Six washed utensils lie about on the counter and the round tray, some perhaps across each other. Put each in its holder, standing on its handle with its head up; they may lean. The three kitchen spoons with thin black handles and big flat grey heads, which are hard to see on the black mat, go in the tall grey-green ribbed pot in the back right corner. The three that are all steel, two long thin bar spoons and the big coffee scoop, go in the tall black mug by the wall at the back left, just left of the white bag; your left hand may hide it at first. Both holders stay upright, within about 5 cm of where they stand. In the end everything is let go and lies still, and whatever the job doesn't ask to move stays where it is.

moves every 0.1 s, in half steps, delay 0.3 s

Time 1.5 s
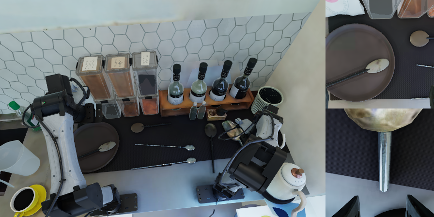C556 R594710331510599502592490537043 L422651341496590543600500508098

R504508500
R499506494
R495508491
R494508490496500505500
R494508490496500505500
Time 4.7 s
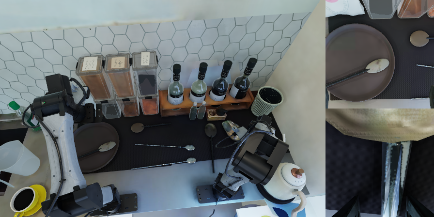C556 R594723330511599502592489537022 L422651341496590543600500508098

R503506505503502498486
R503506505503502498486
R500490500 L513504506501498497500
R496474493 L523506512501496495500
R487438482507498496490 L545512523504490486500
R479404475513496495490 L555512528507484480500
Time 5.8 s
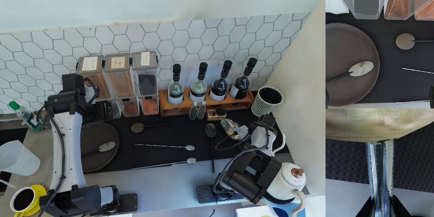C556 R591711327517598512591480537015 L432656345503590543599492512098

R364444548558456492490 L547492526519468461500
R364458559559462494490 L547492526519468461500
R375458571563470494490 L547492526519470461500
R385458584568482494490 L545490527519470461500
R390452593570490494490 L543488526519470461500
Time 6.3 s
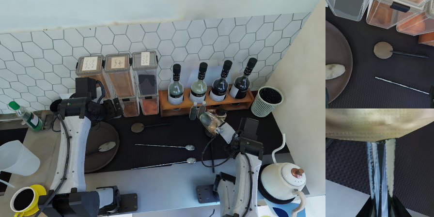C556 R564694331512584552569455557015 L442660350513586549591470530098

R392444601575496499490 L543488526519470461500
R390438606576500505490 L543488526519470461500
R382436609574500508490 L543488526519470461500
R373430609572500514490 L543488526521470460500
R363424606566502520490 L545490527521470460500
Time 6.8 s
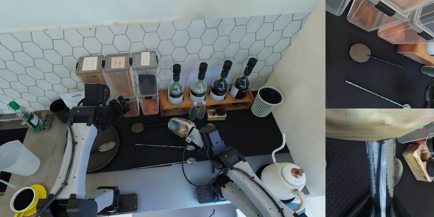C556 R540698340501571571548437562015 L449663352520580556578452541098

R358418602561502525490 L548490528521470460500
R362410593552506530490 L555494531521474468500
R363396590547510533490 L556498533518478476500
R386396574540512535490 L546496529516484484500
R413412557532512532490 L532492528515486489500
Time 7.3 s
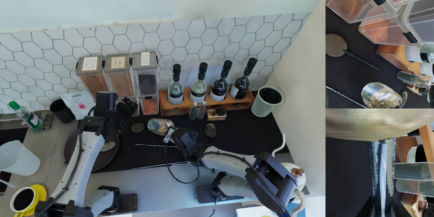C556 R517705353500557582534423554015 L459668354527572564559435548098

R452428537525512527490 L513490523512488493500
R473438525520510523490 L504490519510490497500
R481440520519508521490 L496490514506492499500
R480442518519508521490 L497488511506494499500
R480442518519508521490 L498490508504496500500
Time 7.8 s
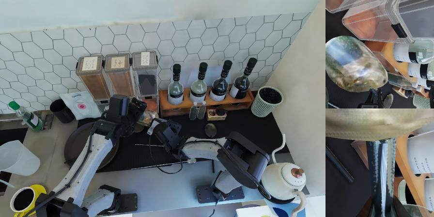C556 R501699362497548588539420545015 L468670357529567569551428548098

R480442518519508521490 L498490508504496500500
R482446517516506521490 L499490507
R486460512513504515490 L500492504
R494476506508502509490 L500494504
R498486501 L499494503
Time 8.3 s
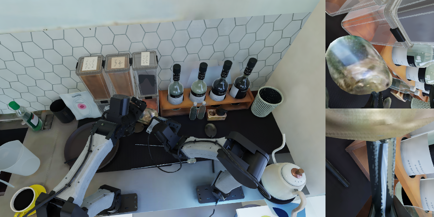C556 R499695363497543590544420540015 L467669358527566570549428549098

R499492498 L501494502
R499494498 L500496500
L500496500
L500496500
L500496500
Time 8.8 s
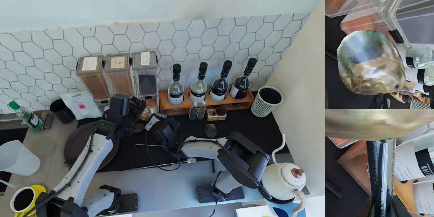C556 R499692364497540592548420536015 L468669358527565571549427548098

L500496500
L500496500
L500496500
L500496500
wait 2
R502504499
hold
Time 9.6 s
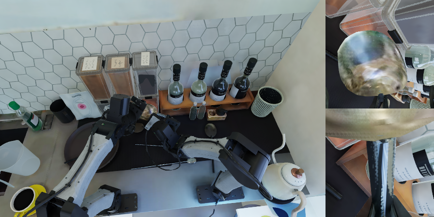C556 R498692364497540592548420536015 L468669359527565571549427548098

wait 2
L505510504501496497500
L510522510500492496500
L517534518499486494500
L520552523496482493500
L518562527494484497500
L516560528496488498500
L512548530499490498500
L513544527499494498500
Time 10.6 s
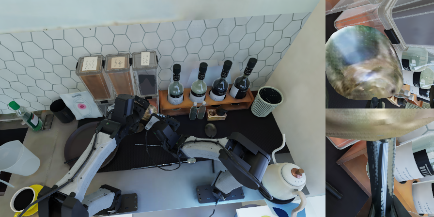C556 R498692364497540592548420536015 L471672362525564572544426551098

L508534518
L504526507
L500520500500498500460
L499518498498498501460
R498506497 L503512501500498500460
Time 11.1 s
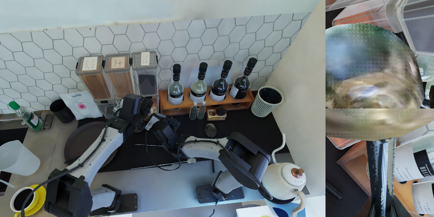C556 R498692364496540592548420537015 L474677366524564573542426552098

R496506498 L503512501501498502460
R496506498 L503512501501498502460
R497504499 L501510502
R495504499 L501508502
R495502499 L501506502
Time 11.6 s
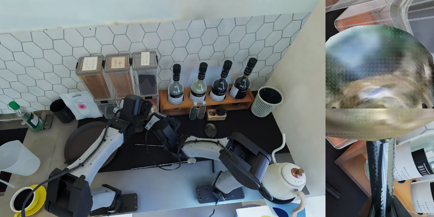C556 R499691364497540592548420536015 L473678366523565573541426553083

R495502499 L500506500
R495502499 L500504500
R495502499 L498504501
R494500501 L498504501
R494500501 L498504501
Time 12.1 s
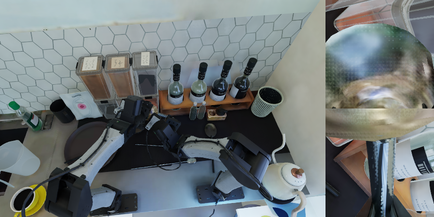C556 R500692364498540592547419536015 L474679366523564573540425553083

R494500501
R494498501
R494498501
R494496501
R496496500
R496496500501498502528
R496496500501498502528
R498496501500500500523
R517504502499506494500 L500490496
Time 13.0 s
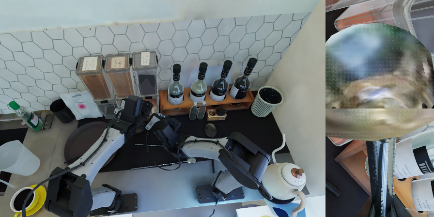C556 R499692364498540592548420536017 L474679366522565573541426553083

R520504502499508494500 L502488496501500493490
R517504502499508494500 L502488496501500493490
R519498489499506494500 L484482493501500495490
R518492478499506494500 L468474488
R516480456497504495500 L430458482506502506490
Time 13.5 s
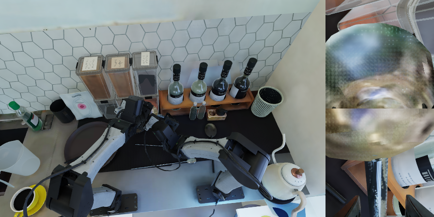C556 R496691364493540592549421538042 L473681367521566572543427553083

R513472435495502496500 L399452477507504517490
R503472420481494488500 L370442473511510535490
R494472413468490479500 L356436469513516548490
R479490436455484470484 L349430473517522562490
R473516453444478463484 L349418482521526569490
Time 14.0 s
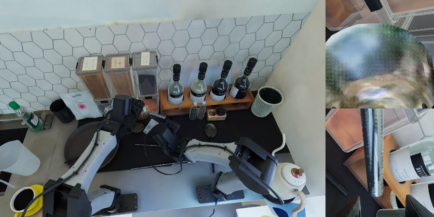C556 R496687357491540591547421539042 L461674365518563576544426551083

R469554478436474456491 L351412493524530574490
R464582493430468450500 L353414501524534578490
R459598509427466449500 L355418512524534578490
R455600519429462453500 L354422523525536576490
R451608528430460457500 L352424539525534571490
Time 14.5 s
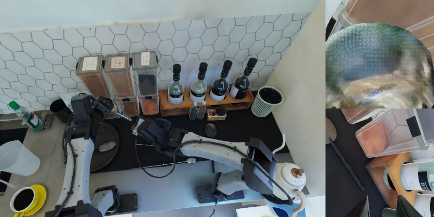C556 R485679350485561578533429562027 L426662361498558582569441543083

R453618534431460459500 L349420547527534567490
R464626534438464464500 L348418557527532560490
R476626530444466467500 L348418561527530551490
R496614516455472473500 L347428567522524538490
R504600511462478478500 L348438568517520525490
